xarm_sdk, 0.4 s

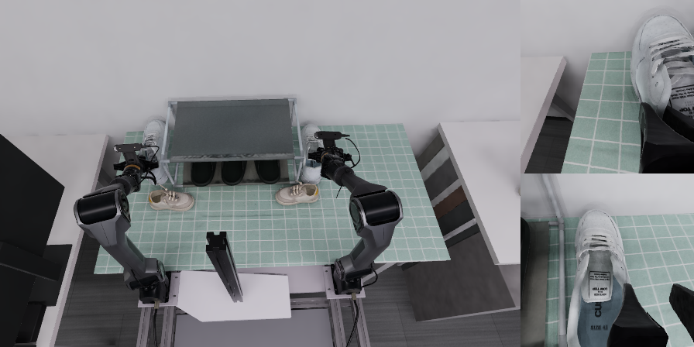R 417 -296 129, 68 -20 -70, -17 -98 12, 42. L 429 398 108, 80 16 -58, 11 -99 -13, 8. Camera -187 -15 1040, 50 -3 -87, -4 -100 1
right.set_servo_cartesian([416.8, -296.3, 129.3, 170.5, -44.5, -3.2])
right.set_gripper_position(355)
left.set_servo_cartesian([429.3, 398.4, 108.2, -167.2, -53.5, -4.2])
left.set_gripper_position(70)

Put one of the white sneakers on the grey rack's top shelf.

right.set_servo_cartesian([416.6, -296.1, 129.4, 170.5, -44.5, -3.1])
right.set_gripper_position(354)
left.set_servo_cartesian([430.9, 401.0, 118.5, -166.7, -54.6, -4.1])
left.set_gripper_position(0)
